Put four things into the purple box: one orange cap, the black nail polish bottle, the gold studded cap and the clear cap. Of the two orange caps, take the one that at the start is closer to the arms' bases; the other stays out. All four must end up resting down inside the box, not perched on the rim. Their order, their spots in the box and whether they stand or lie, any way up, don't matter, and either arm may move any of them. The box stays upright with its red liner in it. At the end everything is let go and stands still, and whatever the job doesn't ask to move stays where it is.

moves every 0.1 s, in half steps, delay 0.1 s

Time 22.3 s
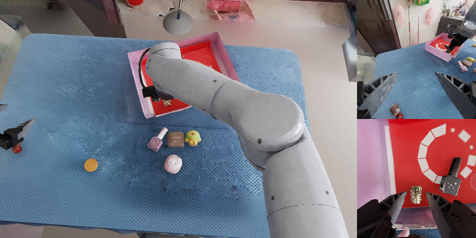C567 R489706353497599517598500520041e539609288 L400663321538556574589500454083e385621196

R500472500 L524516478496504502473
R502448500 L538528463487510507485
R506428499 L547536452479518512500
R526412482516498506500 L560540445472524517500
R545404466527496507500 L564546442470528521500
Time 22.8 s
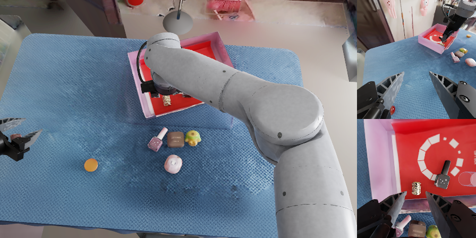C567 R490692351496598521598500520041e550602287 L409671311539569560583501445056e383617197

R574416441533494509500 L568550442470530523500
R585428432539494510500 L568554444470530523500
R583454430531494509540 L563554452474530524500
R572468437525496508540 L558556457475528526500
R555478453514500505526 L549554471480524522500
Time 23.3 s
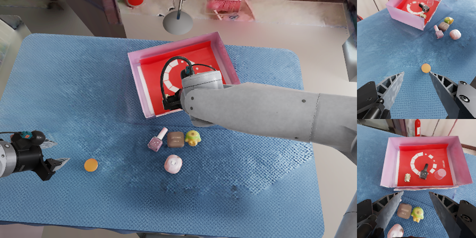C567 R509676335487586550596500526079e582593276 L426686297532590528566500425056e375606212

R540486464504500502507 L542552480484522519500
R519488486 L523546492491512511500
R507496495 L512536499495506508500e490434587
L504520502e494446560
L490504503501504506500
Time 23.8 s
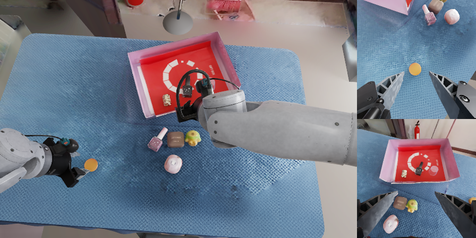C567 R512674332486585551596500526082e589592270 L432695295528594520560499420056e371598228

L496498504
hold
Le501514490
Le501520486
L506500501
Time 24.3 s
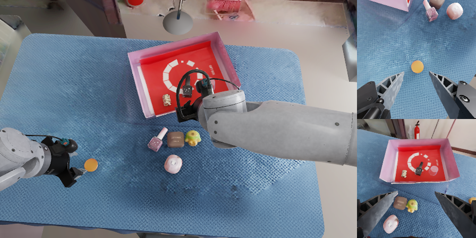C567 R512674332486585551596500526082e589592270 L431695296527594521559501419056e371595231

hold
hold
hold
hold
hold
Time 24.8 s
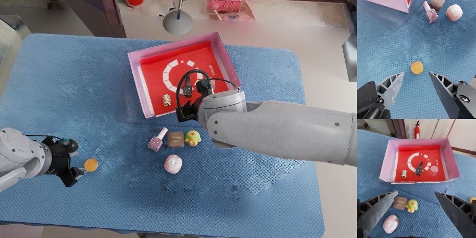C567 R512674332486585551596500526082e589592270 L431695296527594521559501419056e371596230

hold
hold
hold
L504518502
L506534505
L513542511
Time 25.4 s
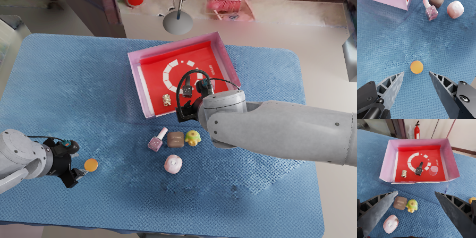C567 R512674332486585551596500526082e589592270 L431699296527594520558501419056e372601229

L515544515
L517540512
L513532509
L507522507
L506516505
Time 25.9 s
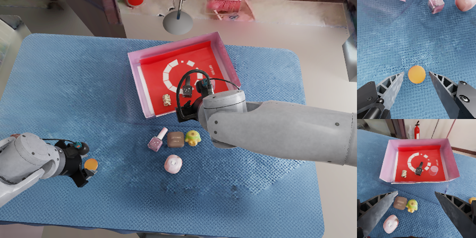C567 R512674332486585551596500526082e589592270 L434708298527594521559501419056e375614228

L502508502498498500460
L500502500498498500460
L498500502500500500460e495488510
L500500502500500500462e495486510
L494484503502500502462
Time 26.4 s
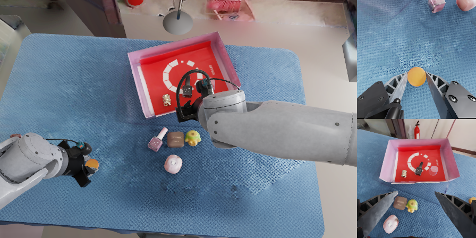C567 R512674332486585551596500526082e589592270 L435709298528594520559499419038e375614229

L496468502502500500462
L501444506
L505426513
L512438525
L519460530
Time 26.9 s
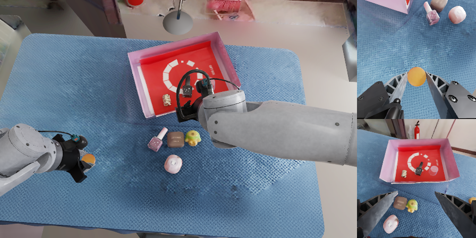C567 R512674332486585551596500526082e589592270 L436696301527594520559500420038e374609230

L518480520
L509492509
hold
hold
hold
L513492515
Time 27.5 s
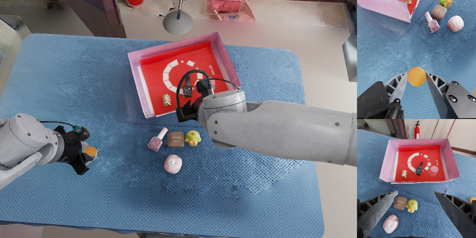C567 R512674332486585551596500526082e589592270 L438693303527594521559500419038e375611233

L523480530
L545468559
L557464578500498498490
L563466599504496500490
L565468613504496504490e541452639
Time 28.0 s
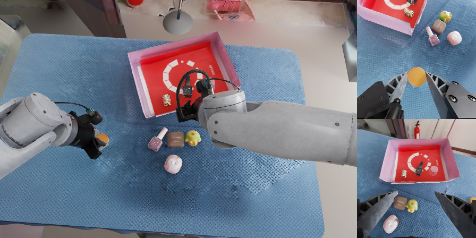C567 R512674332486585551596500526082e589592270 L449688315529594519561498421038e380612248

L575474622504498504490e561462641
L576480628506498505490e576472630
L577486620506498503490
L574494608502496502490
L577500602
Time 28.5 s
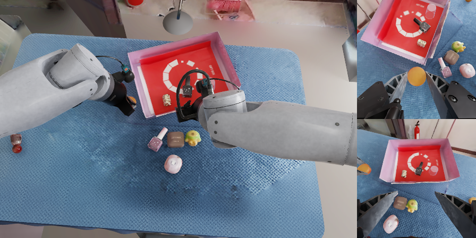C567 R512674332486585551596500526082e589592270 L468685344526594521563500423038e398607276

L577500602500496500490
L571510599
L567518593502496500490e623482558
L551538575e619490542
L538552562
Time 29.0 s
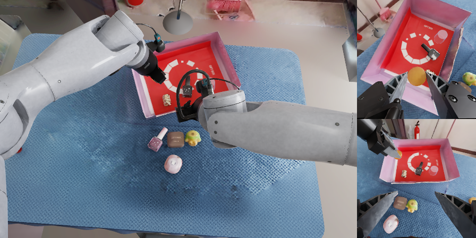C567 R512674332486585551596500526082e589592270 L486689367527594522565499424038e424608291

L517564534
L507566513
L498560504
L498550502
L498534500
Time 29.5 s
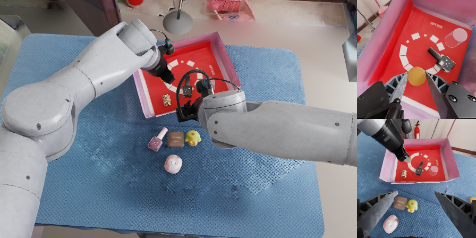C567 R512674332486585551596500526082e589592270 L489704372527594522565500424038e441612293

L496524500
L498510502500498500519
L498504502500498502519
L498500502500498502516
hold
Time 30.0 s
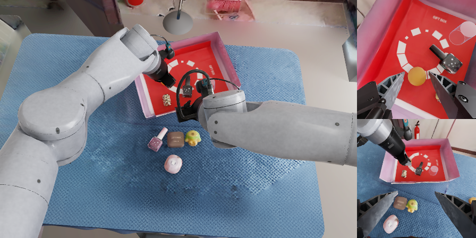C567 R512674332486585551596500526082e589592270 L489707371526594522566500425056e445614292

L496500502
L496500502
hold
hold
L498488502
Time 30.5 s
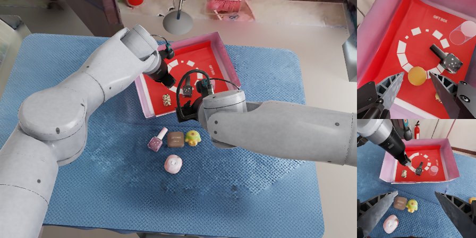C567 R512674332486585551596500526082e589592270 L489707371525594522566500425056e444614292

L500476502
L502456502
L502442502
L498422502
L496412500
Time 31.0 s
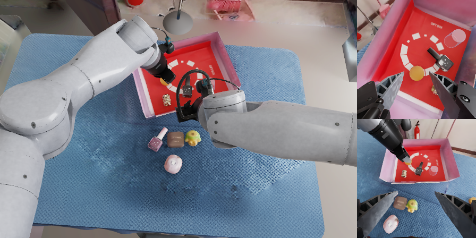C567 R512674332486585551596500526082e589592270 L488693371524595522567500425056e435608293

L486418495502502498526
L479430490502502498526
L477452490500500498514
L481466490
L488482495e480478498
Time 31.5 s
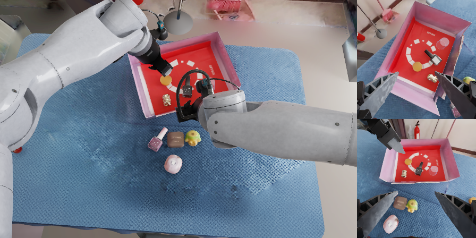C567 R512674332486585551596500526082e589592270 L484681368525594522566499425082e425602293

L496492500e494482501
L498498502
hold
hold
hold
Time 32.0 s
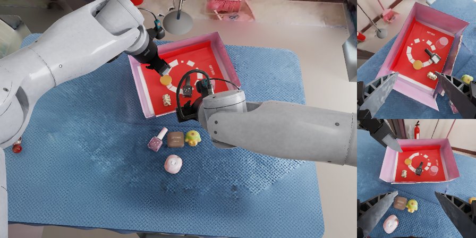C567 R512674332486585551596500526082e589592270 L483680368526594522566499425082e423599293

hold
hold
hold
hold
hold
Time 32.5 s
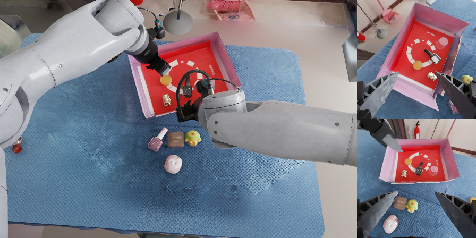C567 R512674332486585551596500526082e589592270 L483680368526594522566499425082e423599293

hold
hold
hold
hold
hold
